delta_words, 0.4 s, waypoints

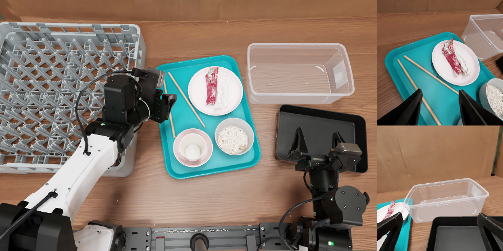R 315 603 182, 8 5 100, 99 11 -8, 94. L -70 639 310, 52 58 63, 85 -26 -46, 48. Camera 790, -1 95 33, 100 1 0

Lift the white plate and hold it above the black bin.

L right 19 down 2 away 53 tipnear 7 cw 5 close 9
